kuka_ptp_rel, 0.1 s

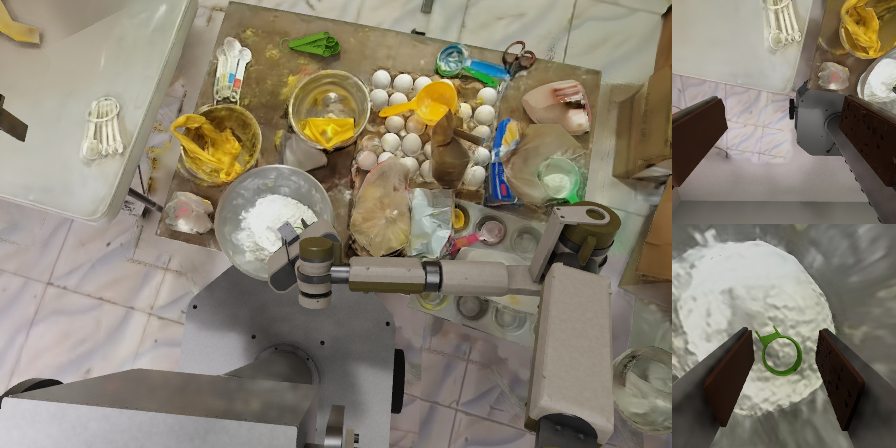R joints -37 72 -111 23 79 52, 350 -35 57, 48 25 -84, 65 -75 14, 44. L joints -27 36 -106 -113 108 -56, 406 385 406, -3 0 -100, 2 -100 0, 84. Camera 175 -174 1041, 20 5 -98, 9 -100 -4

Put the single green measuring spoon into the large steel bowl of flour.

R: PTP_REL {A1 0.21, A2 0.01, A3 -0.03, A4 0.19, A5 0.06, A6 0.08}
R: GRIP(43.8)
